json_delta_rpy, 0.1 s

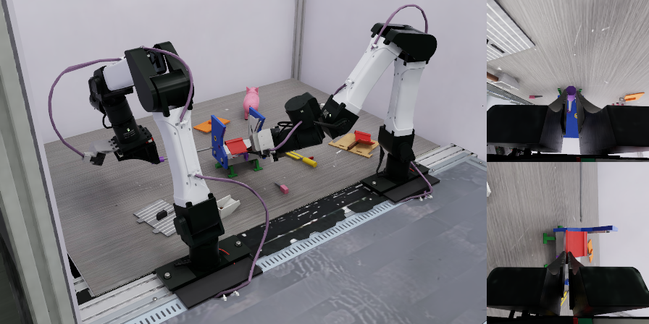R 210 34 105, 69 62 -37, 54 -9 84, 3. L 340 248 86, -3 -24 -97, 99 -14 0, 14. Camera -726 720 745, 71 -50 -50, -58 -82 0

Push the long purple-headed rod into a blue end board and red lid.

{"right": {"position": {"x": 1.3, "y": -1.2, "z": -1.9}, "rotation": {"roll": -0.3, "pitch": 0.1, "yaw": -0.3}, "grip": 0.00}, "left": {"position": {"x": -0.4, "y": -2.2, "z": 0.0}, "rotation": {"roll": 0.0, "pitch": 0.0, "yaw": -0.2}, "grip": 0.00}}
